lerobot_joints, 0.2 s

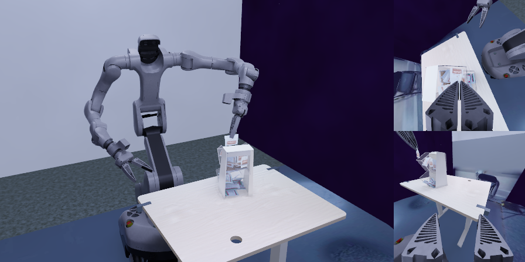R joints -93 -26 7 -112 10 -23 38, 369 -183 67, 70 54 -47, 61 -79 0, 119. L joints -6 66 73 -87 -13 5 -71, 485 258 269, 28 -39 -88, -92 14 -35, 4. Base. Camera 1962 -482 893, -88 33 -34, 35 94 0
{"right_j1.pos": -93.1, "right_j2.pos": -25.9, "right_j3.pos": 7.4, "right_j4.pos": -112.1, "right_j5.pos": 9.8, "right_j6.pos": -23.0, "right_j7.pos": 37.8, "right_grip.pos": 99, "left_j1.pos": -6.5, "left_j2.pos": 66.0, "left_j3.pos": 72.9, "left_j4.pos": -86.5, "left_j5.pos": -12.8, "left_j6.pos": 4.6, "left_j7.pos": -71.1, "left_grip.pos": 3, "forward.pos": 0.0, "left.pos": 0.0, "turn_left.pos": 0.0}

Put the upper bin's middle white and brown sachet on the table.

{"right_j1.pos": -93.1, "right_j2.pos": -25.9, "right_j3.pos": 7.4, "right_j4.pos": -112.1, "right_j5.pos": 9.8, "right_j6.pos": -23.0, "right_j7.pos": 37.8, "right_grip.pos": 100, "left_j1.pos": -6.8, "left_j2.pos": 66.0, "left_j3.pos": 72.9, "left_j4.pos": -86.6, "left_j5.pos": -12.8, "left_j6.pos": 4.6, "left_j7.pos": -71.0, "left_grip.pos": 0, "forward.pos": -0.3, "left.pos": 0.1, "turn_left.pos": 0.0}
